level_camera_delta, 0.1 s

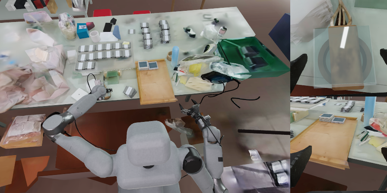R 286 1053 569, -36 25 90, 93 -1 38, 100. L -362 1190 736, -13 86 49, 97 0 25, 100. Camera 1236, -1 86 50, 100 1 0

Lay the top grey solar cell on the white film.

L504496500500502500501
